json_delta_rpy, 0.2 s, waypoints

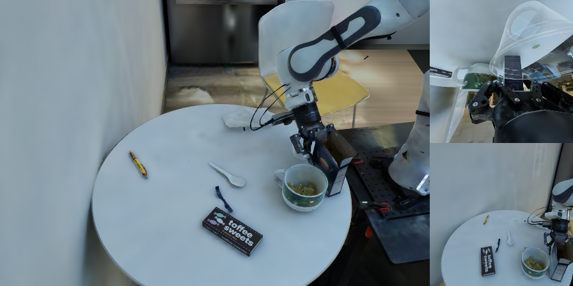R 378 41 62, -16 75 -64, -98 -21 -1, 63. Camera 847 787 922, -14 -71 -69, -98 18 1

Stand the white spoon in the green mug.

{"arm": {"position": {"x": 4.7, "y": -21.8, "z": 15.3}, "rotation": {"roll": -0.4, "pitch": 0.5, "yaw": 0.0}, "grip": 0.71}}
